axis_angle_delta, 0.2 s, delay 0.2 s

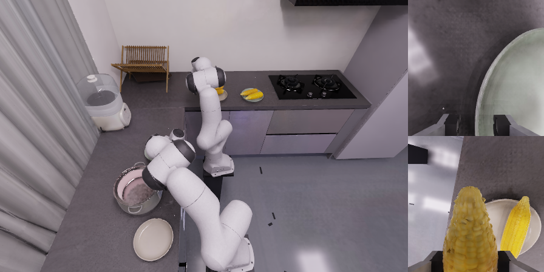R -2 -898 162, -40 -9 -91, 26 -97 -1, 40. L 293 -300 31, 29 -16 -94, 82 -47 33, 30. Camera 95 530 1119, -2 -68 -74, -100 3 0

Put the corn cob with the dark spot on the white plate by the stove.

right position: -3.6 -4.6 -6.6; rotation: 0.13 -0.60 0.79 5.2; gripper: 0.0
left position: 0.1 -0.2 -0.3; rotation: -0.90 -0.34 0.27 0.1; gripper: 3.1
